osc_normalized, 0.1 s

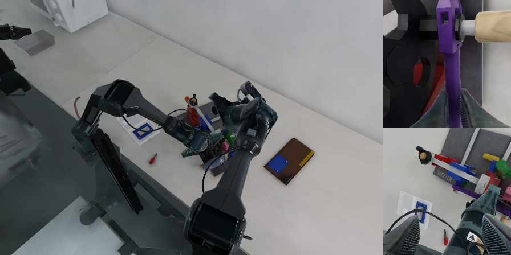R 268 -108 296, 27 57 -77, 11 -82 -57, 59. L 266 -53 59, 44 15 -89, -83 43 -34, 11. Camera -153 -356 907, 44 39 -81, 67 -75 0

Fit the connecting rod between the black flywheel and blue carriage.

[0.000, 0.000, 0.000, 0.000, 0.000, 0.000, -0.20, 0.000, 0.000, 0.000, 0.000, 0.000, 0.000, 1.00]
